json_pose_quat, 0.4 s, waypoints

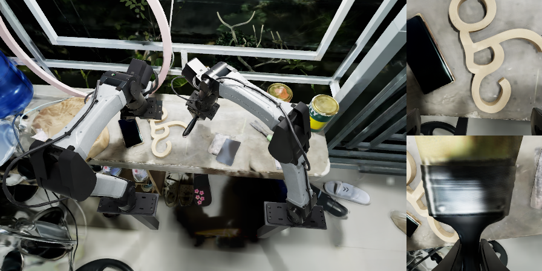R 291 70 171, 11 27 -96, -36 -89 -29, 15. L 268 251 191, 30 3 -95, 6 -100 -1, 88. Camera -182 16 845, 50 3 -86, 7 -100 0
{"right": {"position": [0.291, 0.070, 0.171], "rotation": [0.143, -0.971, 0.191, -0.027], "gripper": 0.015}, "left": {"position": [0.268, 0.251, 0.191], "rotation": [0.010, -0.988, -0.029, -0.152], "gripper": 0.088}}

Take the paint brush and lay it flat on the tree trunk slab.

{"right": {"rotation": [0.144, -0.971, 0.191, -0.028], "gripper": 0.000}, "left": {"position": [0.202, 0.140, 0.214], "rotation": [0.074, -0.936, 0.169, -0.301]}}
